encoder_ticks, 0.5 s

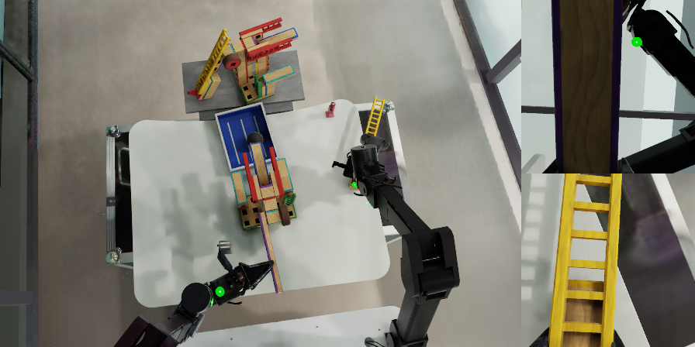R joints 2 117 71 -15 15 27, 471 -313 62, 47 -24 -85, -44 -90 1, 31. L joints -40 99 16 82 30 -91, 220 -8 195, 34 -94 -1, 4 0 100, 31. Camera 150 25 1200, 29 -4 -96, -13 -99 0
2069,3375,2856,1882,2214,2353,31,1589,3175,2233,2984,2388,1017,31

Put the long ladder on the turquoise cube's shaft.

2205,3155,2840,1655,2248,2435,15,1589,3175,2233,2984,2388,1017,15
